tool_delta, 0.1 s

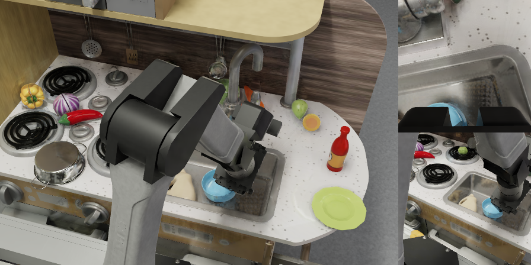R 73 798 634, 17 83 54, 90 10 -43, 6. Camera 829, 0 71 71, 100 0 0

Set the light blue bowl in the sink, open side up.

R494501507500498500494
